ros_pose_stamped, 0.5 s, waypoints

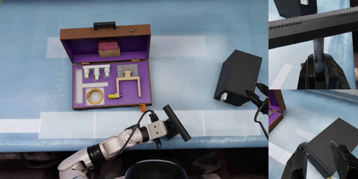R 300 -317 216, 78 41 -47, 47 -88 -1, 32. L 211 -101 61, 29 -88 -37, -95 -31 0, 13. Camera 98 33 940, 27 0 -96, 0 -100 0
right_pose: {position: {x: 0.2995, y: -0.3174, z: 0.2161}, orientation: {x: -0.834, y: -0.206, z: -0.497, w: 0.126}}
right_gripper: {position: 0.0324}
left_pose: {position: {x: 0.2112, y: -0.1007, z: 0.0606}, orientation: {x: 0.670, y: -0.487, z: 0.453, w: 0.330}}
left_gripper: {position: 0.0127}

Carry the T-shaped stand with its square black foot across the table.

right_pose: {position: {x: 0.2995, y: -0.3174, z: 0.2162}, orientation: {x: -0.833, y: -0.205, z: -0.498, w: 0.127}}
right_gripper: {position: 0.0326}
left_pose: {position: {x: 0.2123, y: -0.1174, z: 0.0692}, orientation: {x: 0.648, y: -0.495, z: 0.462, w: 0.349}}
left_gripper: {position: 0.0000}
